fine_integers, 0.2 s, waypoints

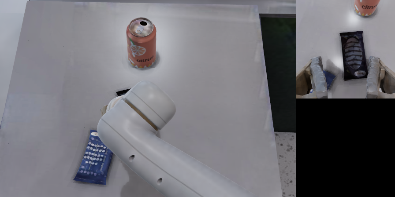R 651 70 49, 53 13 -83, 25 -97 0, 87. Camera 153 -10 926, 52 4 -85, 7 -100 0
65107,6965,4930,-29206,-3656,-8771,8656

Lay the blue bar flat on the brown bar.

62992,8451,5739,-30028,-2168,-7710,9054
